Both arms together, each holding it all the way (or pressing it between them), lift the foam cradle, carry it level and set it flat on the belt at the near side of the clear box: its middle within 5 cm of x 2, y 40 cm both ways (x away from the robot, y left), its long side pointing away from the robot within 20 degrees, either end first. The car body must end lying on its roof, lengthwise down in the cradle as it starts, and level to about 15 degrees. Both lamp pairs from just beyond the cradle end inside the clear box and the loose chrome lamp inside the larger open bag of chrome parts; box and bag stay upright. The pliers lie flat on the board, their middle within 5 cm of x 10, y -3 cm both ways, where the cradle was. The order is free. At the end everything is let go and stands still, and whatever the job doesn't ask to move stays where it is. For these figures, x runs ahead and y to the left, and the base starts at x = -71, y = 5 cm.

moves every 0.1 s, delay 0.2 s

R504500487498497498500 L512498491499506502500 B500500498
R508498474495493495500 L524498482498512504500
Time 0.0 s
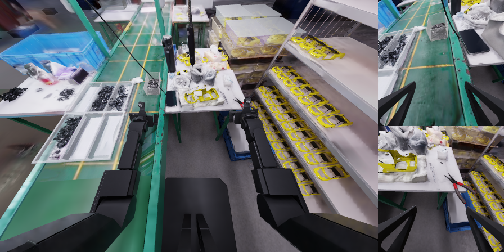C560 R576629350509553584599486498099e582607230 L434633348487555583598518504099e431607230

R511497472496494495500 L523498480498512505500
R512496471497494494494 L518498479497512506500
R508494469496493495494 L521494480498514507500
R510494473497494495500 L518494482499511505500
R511495472497494494500 L520497480498511505500
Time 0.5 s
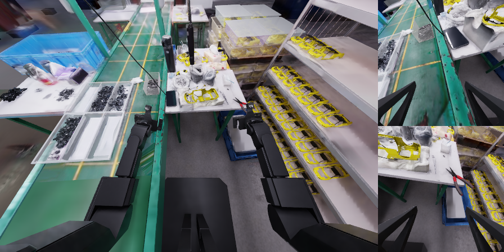C560 R578629338503559580598480511093e589604223 L446631340501556583596524483099e428606225

R510495470496493495500 L524496478497514506500
R510495473497495495500 L519496481498512506500
R513495472496495494493 L519496481499512505500
R511493470496493494493 L523497478498514506500
R512493474497494495500 L520497480498512506500
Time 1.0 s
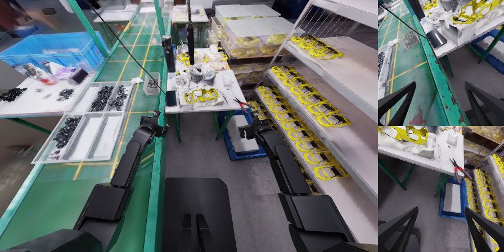C560 R581630325500566576594475522091e599600212 L458629332513559580589529464099e423604221

R513495473496494495500 L520497480498512506500
R510494471496493495500 L523496479498514506500
R512494473497495494500 L519497481498511505500
R510496472496494494493 L519498480498511505500
R508494470496492495493 L524497477498514506500
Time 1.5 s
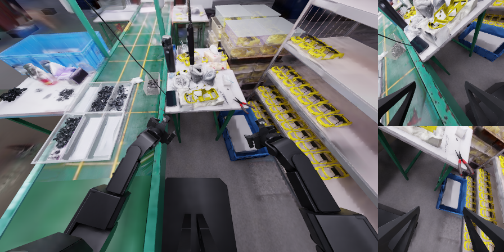C560 R586629311497571570589470534086e608592202 L470627323525563574576534445099e420603220

R511494473497494495500 L519497480498512506500
R512495473496494494500 L519497481498512506500
R508494471496493494500 L523497478498514506500
R509494474497494495500 L520496483499512505500
R509495473496493495493 L519494484499511505500
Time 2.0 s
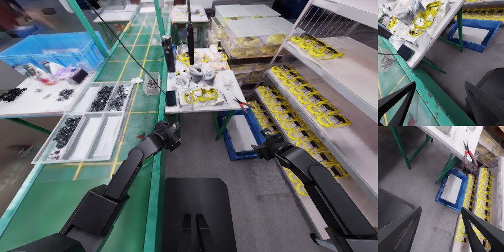C560 R589628298495577564582466546079e615583193 L482627312535568564559537428099e418602221

R509494471495492494493 L522494483499514506500
R510494474496494494500 L520493486500512504500
R508495473497494495500 L520493486500511505500
R508494471496492495500 L523494481499514506500
R509495473495493494500 L522493485500512504500
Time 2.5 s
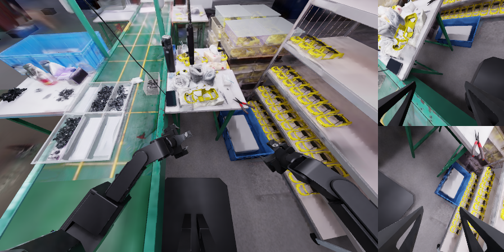C560 R593628285494581558575465557072e622571186 L493625304541573555541539418099e417602224

R510494475496493494493 L522492486499512503500
R509494472497492494493 L526493482498514505500
R509496473496493494500 L524493486500511503500
R508496474495494495500 L528491485500512502500
R508493473496492494500 L530493480498514504500
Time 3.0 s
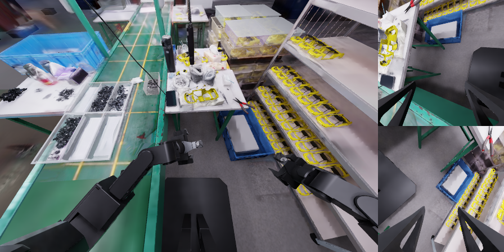C560 R597628270495587550565465568065e627559179 L503624295545578543519539410099e419602231

R509495475496493494500 L528491486499512502500
R507496474496493495493 L528491486500512502500
R509494473496492494493 L528493481499514504500
R508496474495493494500 L527493484499512502500
R507496476496493495500 L527493486499511502500
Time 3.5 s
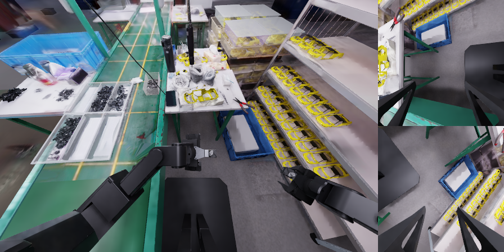C560 R601627257497590543554466577059e629548174 L515622285547583530495537407099e426604238

R507494478497492495500 L523496484498511504500
R508495474495493495500 L525497485498511504500
R503496486498496497500 L516499493499507502500
R503496491499496497493 L512500495499506502500e507497517
R503496490499495497493 L510500494499506503500e506496519
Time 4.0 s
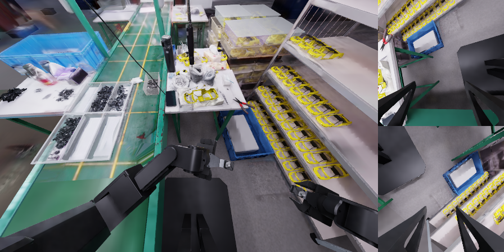C560 R604627246499593536545468583059e630537170 L525619277548585520478534409099e434605245

R504496487498496497500 L511499494500506503500
R502497490498497498500 L511500495499504502500
R501496494499497498500 L511500494499504501500
R502496494499497498500 L508500496500504502500e503494518
R502497493499497498500e494499491 L507499497500504502500e501493522
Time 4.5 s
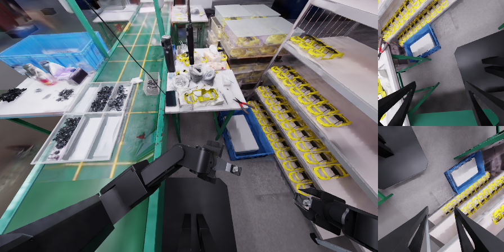C560 R606626241500594534541469586052e630534169 L530619274547587516470532410099e437604251

R502497493499497497500e492501490 L505500499501504503500
R501496496500499498500 L503503498499503502500
R499496499 L502504497498502502500
R500497500 L501502501e500496509
R500498500 L502500502e500496509
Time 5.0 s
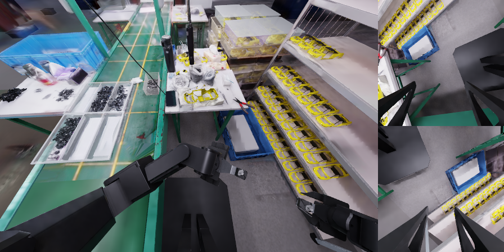C560 R607626239501595532538470588052e628533167 L532618272546588512465531412099e439603256

R500498500
R500498500 L499502501
R500498500 L499502500
R500498500 L499502500
hold
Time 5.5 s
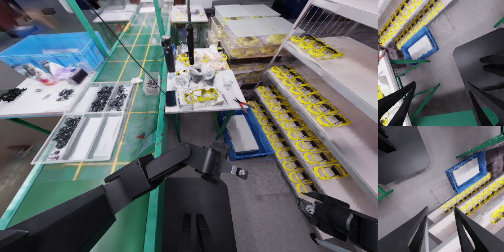C560 R607626239501595532537470588052e628533167 L533618272546588512465531412099e439602257

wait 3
B505499504
B510498508
B515497512
B519496513
B520496514
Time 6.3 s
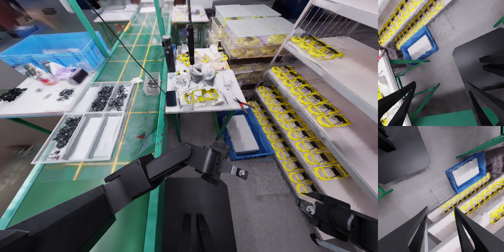C560 R606625240501595532536470588052e629532169 L532618273546588512465531412099e438602258

B521496514
B520496514
B520495514
B520495514
B520495514
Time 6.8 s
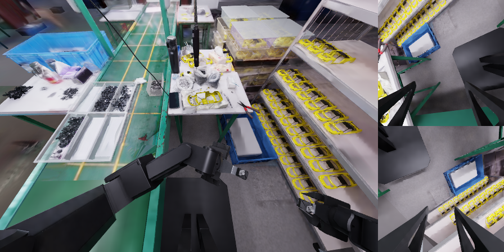C560 R609628240501595532536470588052e631535168 L535621273546588512464531412099e441605259

B521495514
B521495514
B521495514
B520495514
B520495514
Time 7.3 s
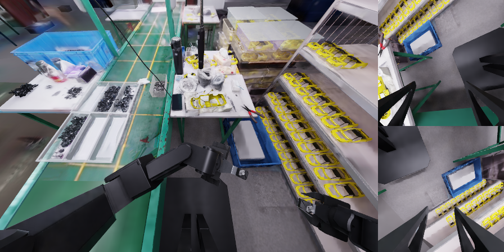C560 R605624241501595532537470588052e627531169 L532617274546588512464531412099e438601260

B520495513
B520495513
B520496514
B520496514
B520496514
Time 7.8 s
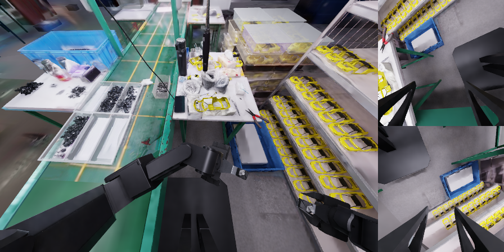C559 R608625240501595532536470588052e630532168 L534618273546588512465531412099e440602258

B520495514
B520495514
B520495514
B520495514
B520495514
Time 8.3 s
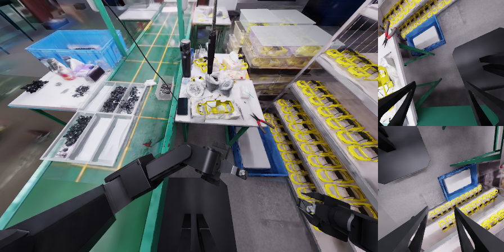C559 R604625240501595532536470588052e626532169 L530618273546588512465531412099e436602259

B520495514
B520495514
B520495513
B520495513
B520495514
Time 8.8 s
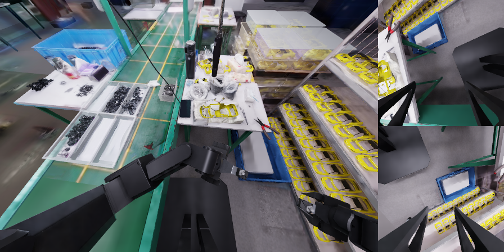C559 R607625242501595532536470588052e629532171 L533618275546588513465531412099e439601260

B520495514
B520495514
B520495514
B520495514
B521496514
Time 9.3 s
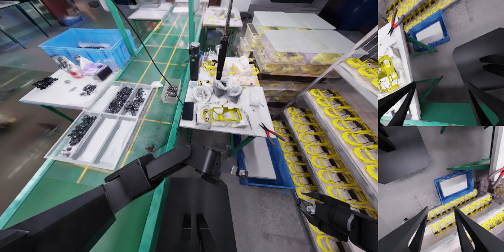C559 R607625243501595532535470589052e629532172 L532618275546588513466531411099e439602259

B521496514
B521496514
B520496514
B520496514
B520497514
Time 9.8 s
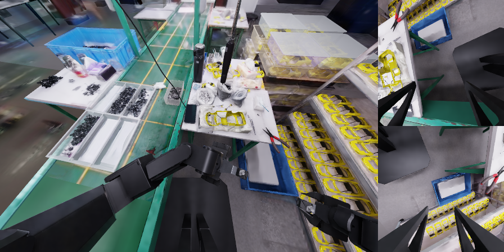C559 R607625242501595532536470588052e629532170 L533618275546588512465531412099e439602260

B520497513
B521497513
B521498514
B521498514
B521498514
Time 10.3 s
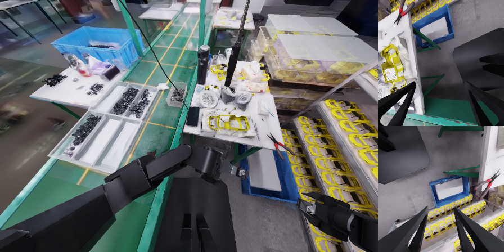C559 R607625241501595532536470588052e629532170 L532617274546588513465531411099e439601258

B521497514
B521497514
B521497514
B520497514
B520498514
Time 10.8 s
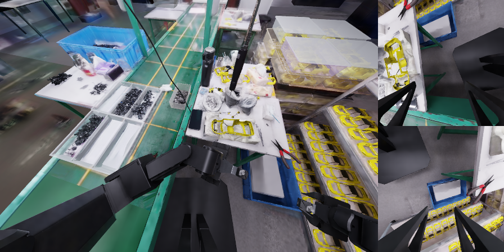C560 R607626241501595532535470589052e630533170 L533619274546588513466531411099e439603257

B520498514
B521498514
B521497514
B521497514
B521497513
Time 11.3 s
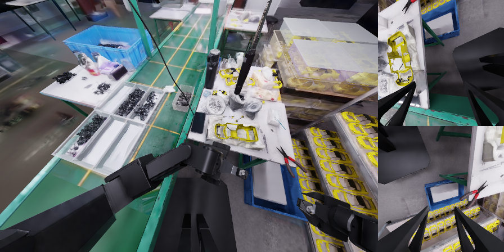C560 R606627241501595532536470588052e628534170 L532620274546588512465531412099e438603259

B521497513
B521498513
B521498514
B521498514
B520497514
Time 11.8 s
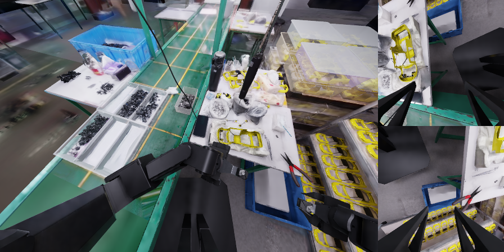C560 R607626241501595532535470589052e629533170 L532619274546588513465531411099e439603258

B520497514
B520497514
B521497514
B521497514
B521497514
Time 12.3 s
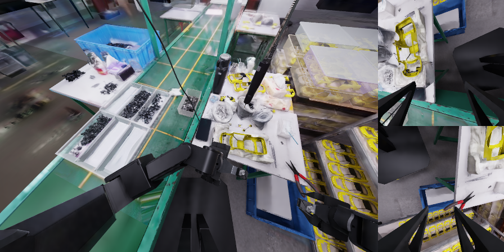C560 R607627243501595532535470589052e630534172 L533620276546588513466531411099e439604260

B521497514
B521497514
B521498514
B521498513
B521498514
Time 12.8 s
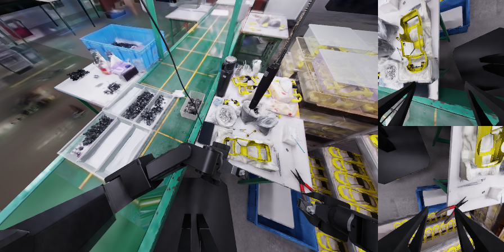C559 R608626246501595532536470588052e630533174 L534619278546588513465531412099e440602263

B521497514
B520497514
B520497514
B520497513
B521497513
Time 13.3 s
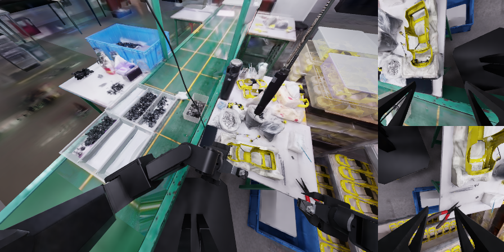C560 R607625241501595532536470588052e630532170 L533617274546588513465531411099e439601258

B521497514
B521497514
B516498510
B511499506
B506500503
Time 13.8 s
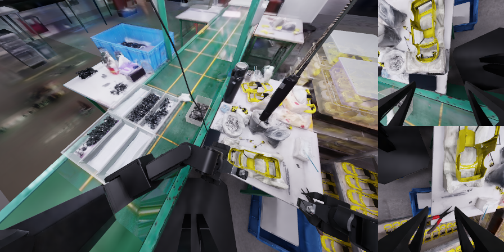C560 R607626240502595532538470587052e627533166 L534619274546588511463531412099e440602261

hold
hold
hold
R501507507500498500500 L503509502501498500500
R503514514500496500500 L505518504501497500500
R505523520500496500500 L507527503498497500500
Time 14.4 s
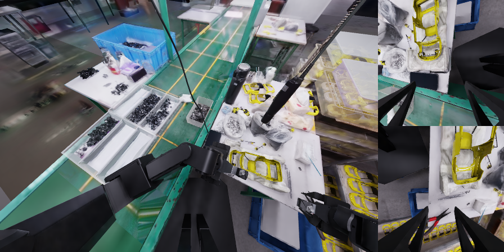C559 R608627241501595532537470588052e630536170 L535620276546588514465532412099e441604260

R509529519500497499500 L510532500498497500500
R507533513 L513533500
R507535508 L517531496e512502501
R506531507 L516526497e512501503
R505527505 L512523498
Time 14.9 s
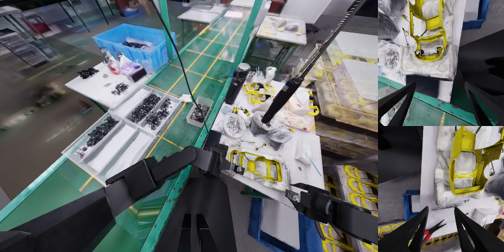C559 R608639249499594533531469590052e633545177 L540634279547587515469532410099e442605259

R504520502 L509514502
R503515500 L508508501
R503509499499502500460 L506502501500500500460
R503506499499502500460 L505499501500500500460
R502505499499501500462 L504498500501500500460
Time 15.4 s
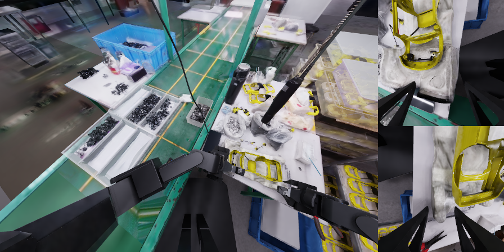C559 R609646252499594533531469590038e633551181 L542641279545588514468530410085e445605259

R502505499499501500474 L504498500501501500460
R502504499499501500474 L504498499500501499460
R502504499499501500474 L504498499500501499460
R502499499 L503494499
R502495499 L503489499
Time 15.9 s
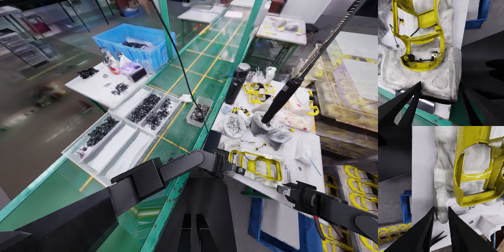C559 R609646252500594533531469590027e633551181 L543641279545588514469531410074e445605260

R501486499 L503481500
R500478499 L502474499
R501470501 L503468500
R502466505 L504465502502500497490
R502470505 L503469502502500497490
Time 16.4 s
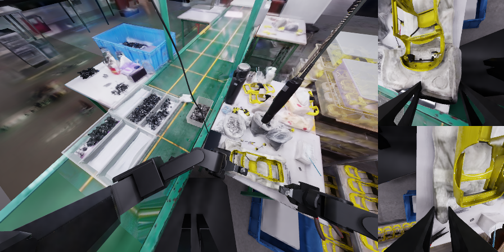C559 R609641250499595530533472590027e633548180 L542635278543589513467529410074e447605260

R501475504 L503474501501500497490
R500485502 L502484501
R500491503 L502490501
R499495502 L501493501
R499495502 L501493501
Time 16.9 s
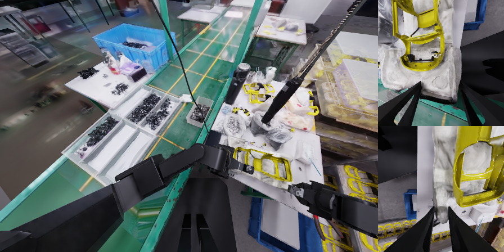C559 R610633251499595531533471590027e634542178 L543627278544589514468530410074e448605261

R499495502 L501493501
R499495502 L501493501
R500496501 L501495500
L501497500
hold
hold
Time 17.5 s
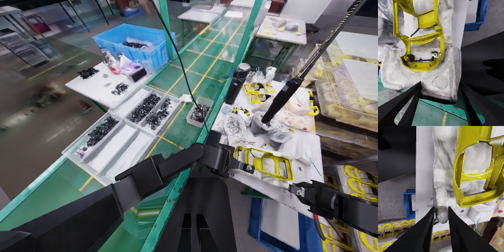C559 R610632251500595532532470590027e635541179 L543626279545588514468531410074e448605261

hold
R494500502500498500490 L494500498500498500490
R490500505500496500490 L488500495501496500490
R481501511501492501490 L474501490500492500490
R471502514500489502490 L463503486499489501490
R476501512501491501490 L472503491500491501490
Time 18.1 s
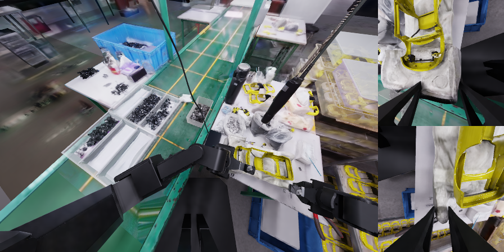C559 R609631252500595532529470591027e636541180 L542624278545588516471531410074e446605260

R476499516502491501490 L473502492501491500490
R472500518501489501490 L466504490500489501490e469499476
R464500520500486502490 L458504486499486501490e462497469
R462500522501487502490 L460503487500486501490
R463500522501487502490 L461503487500486501490
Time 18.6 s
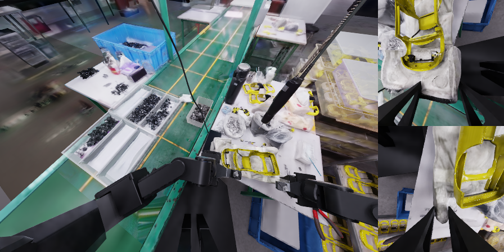C559 R597631260494595531511470595026e638549191 L526625272542588523488531406074e433606246

R462500522501487503490 L462502488500487501490
R463499523501487502490 L464501490500487501490
R463500524501488502490 L465502491500487501490
R462501523500489503490 L466502491500488502490
R462502523500489503490 L467503492500488502490
